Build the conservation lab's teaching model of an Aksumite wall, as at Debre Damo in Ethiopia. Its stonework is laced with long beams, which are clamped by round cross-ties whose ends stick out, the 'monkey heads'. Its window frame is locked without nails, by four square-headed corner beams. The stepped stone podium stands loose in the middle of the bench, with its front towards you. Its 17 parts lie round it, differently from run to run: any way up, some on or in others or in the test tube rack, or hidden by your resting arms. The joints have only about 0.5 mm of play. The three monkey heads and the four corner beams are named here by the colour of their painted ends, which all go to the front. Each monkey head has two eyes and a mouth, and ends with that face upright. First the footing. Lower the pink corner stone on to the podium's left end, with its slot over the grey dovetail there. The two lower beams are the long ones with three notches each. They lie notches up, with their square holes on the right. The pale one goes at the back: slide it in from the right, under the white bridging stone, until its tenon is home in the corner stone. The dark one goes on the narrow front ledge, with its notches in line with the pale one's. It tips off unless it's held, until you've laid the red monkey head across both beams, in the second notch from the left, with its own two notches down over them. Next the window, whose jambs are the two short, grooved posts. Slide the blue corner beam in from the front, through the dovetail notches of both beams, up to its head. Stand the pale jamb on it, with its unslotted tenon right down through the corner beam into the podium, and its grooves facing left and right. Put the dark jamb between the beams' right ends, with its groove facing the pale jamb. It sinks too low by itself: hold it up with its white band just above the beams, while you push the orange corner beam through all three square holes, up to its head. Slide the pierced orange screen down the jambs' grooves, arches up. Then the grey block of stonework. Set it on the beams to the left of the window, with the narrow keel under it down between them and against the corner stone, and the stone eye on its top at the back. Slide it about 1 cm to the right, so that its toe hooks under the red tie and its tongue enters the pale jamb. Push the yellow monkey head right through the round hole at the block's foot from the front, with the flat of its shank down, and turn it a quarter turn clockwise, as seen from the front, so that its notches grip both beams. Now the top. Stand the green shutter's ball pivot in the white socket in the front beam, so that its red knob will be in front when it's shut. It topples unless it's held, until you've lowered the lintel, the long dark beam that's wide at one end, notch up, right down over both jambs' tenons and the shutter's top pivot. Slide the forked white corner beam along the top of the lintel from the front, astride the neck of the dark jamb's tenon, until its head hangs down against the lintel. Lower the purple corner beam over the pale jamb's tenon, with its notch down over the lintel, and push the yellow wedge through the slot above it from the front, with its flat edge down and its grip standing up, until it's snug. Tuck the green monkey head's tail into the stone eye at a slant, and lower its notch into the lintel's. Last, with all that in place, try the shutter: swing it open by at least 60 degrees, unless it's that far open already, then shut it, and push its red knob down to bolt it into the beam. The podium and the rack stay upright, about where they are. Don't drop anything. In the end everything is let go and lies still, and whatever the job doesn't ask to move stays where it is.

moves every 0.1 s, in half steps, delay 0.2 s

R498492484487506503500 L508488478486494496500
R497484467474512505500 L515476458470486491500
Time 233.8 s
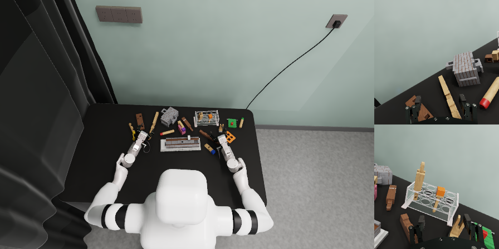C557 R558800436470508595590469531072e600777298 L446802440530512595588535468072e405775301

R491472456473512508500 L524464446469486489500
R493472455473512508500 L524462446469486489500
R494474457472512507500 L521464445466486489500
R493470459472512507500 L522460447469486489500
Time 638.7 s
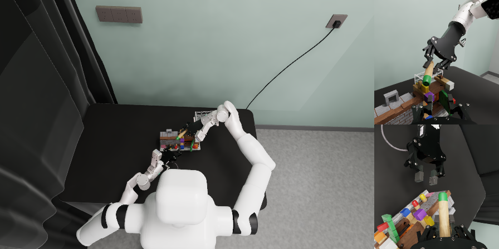C557 R504769408425565487436434540018e595729350 L497775392562502579578494438029e402774280

R510510490502494493490
R508510491501494494490
R508508491502494493490e502470503
R508510491502494493490e504464502
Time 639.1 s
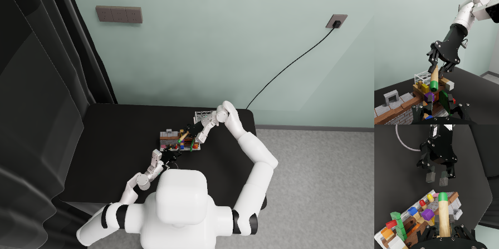C557 R506771407428568485432437537018e595725350 L497775392562502579578494438029e402774280

R509506493503496495490
R505502496
hold
hold
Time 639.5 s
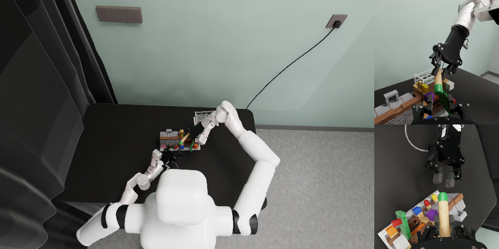C557 R507772405431571484429438534018e596721350 L497775392562502579578494438029e402774280

hold
L510498513
L516498523502498499500
L515498522
L512502516
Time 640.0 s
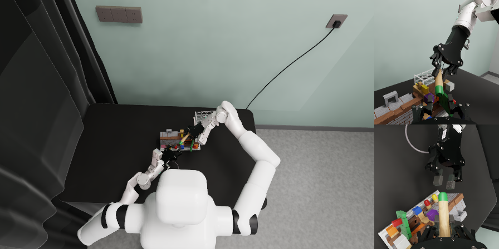C557 R507772405431571484429438534018e596721350 L498774394561501579579494439029e404775282

L511502514
L511500514
L509500511
L509500508
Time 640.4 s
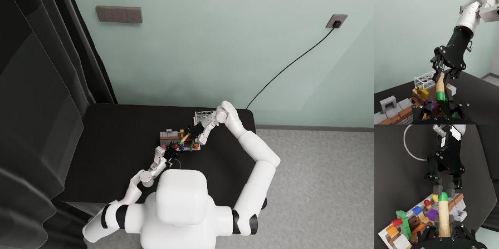C557 R507772405431571484429438533018e596721350 L500774397561500579579494439029e406777284

L510502510
L509502511
L506502508
L505502503501500502471
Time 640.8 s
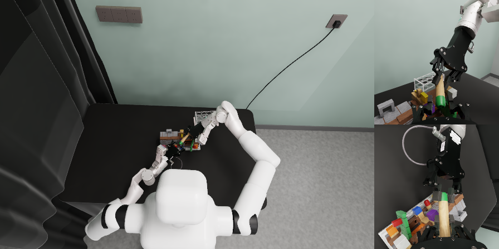C557 R507772405431571484429438533018e596721350 L502774399561500579579494439029e408778286

L503502500501500502471
L500502500500500500482
L500502500500500500483
L500502500500500500483
